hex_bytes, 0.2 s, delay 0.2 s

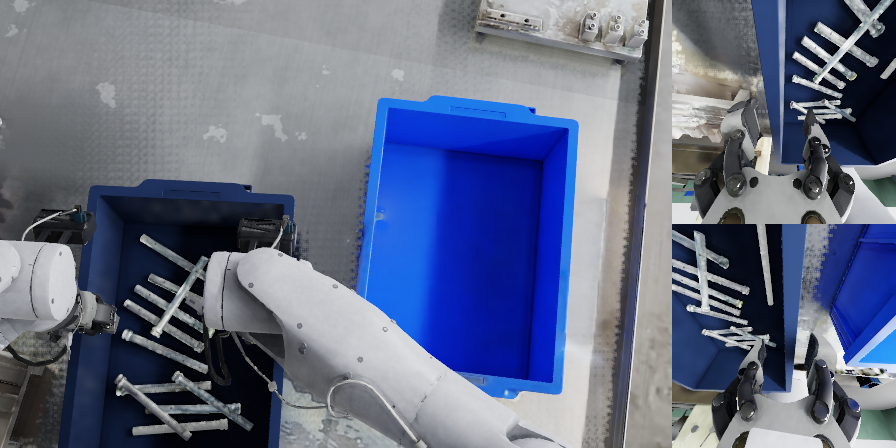R -74 1075 113, 0 100 -4, 100 0 -6, 57. L -314 1077 126, 1 100 -5, 100 -1 -5, 57. Camera 1200, 0 97 23, 100 0 0

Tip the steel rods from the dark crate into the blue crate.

80F8098CD7F380B812A1C8018008CC7F98027FEA2A
